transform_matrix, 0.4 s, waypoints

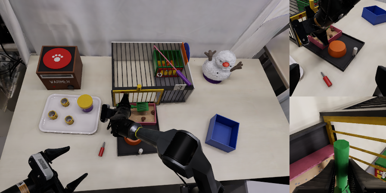R 383 -1 77, 68 -10 -72, 71 -12 69, 16. L 109 158 231, 56 -70 -44, -78 -63 1, 99. Camera 3 3 867, 48 -11 -87, -3 -99 10
right matrix: 0.159 0.715 0.681 0.383 0.987 -0.122 -0.103 -0.001 0.010 0.689 -0.725 0.077; gripper: 0.016
left matrix: 0.283 -0.777 0.562 0.109 -0.338 -0.629 -0.700 0.158 0.898 0.008 -0.441 0.231; gripper: 0.099

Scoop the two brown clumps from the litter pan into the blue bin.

right matrix: 0.172 0.715 0.677 0.380 0.977 -0.039 -0.207 0.004 -0.122 0.698 -0.706 0.078; gripper: 0.000
left matrix: 0.284 -0.774 0.566 0.109 -0.339 -0.633 -0.696 0.158 0.897 0.006 -0.442 0.230; gripper: 0.100
